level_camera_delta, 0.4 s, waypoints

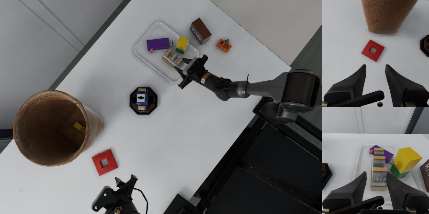R 83 858 241, -66 50 56, 64 0 77, 43. L -168 765 -224, -46 82 34, 60 1 80, 42. Camera 938, 0 100 7, 100 0 0

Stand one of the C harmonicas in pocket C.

R501497505501502502499 L500500500500500500501
